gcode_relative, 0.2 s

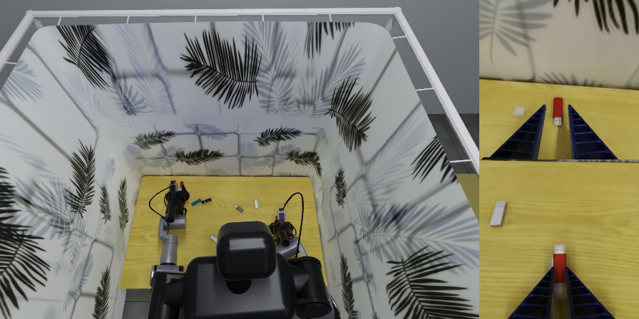R 357 -238 13, 74 0 -68, 0 -100 0, 17. L 582 291 53, 92 0 -39, 0 -100 0, 33. Camera -82 0 1422, 51 -4 -86, -7 -100 0

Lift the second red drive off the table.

T1 G91 G1 X1.6 Y0.1 Z1.4 A-0.1 B-0.2 C0.0 S0.0
T2 G91 G1 X0.0 Y0.0 Z0.0 A0.0 B0.0 C0.0 S34.5
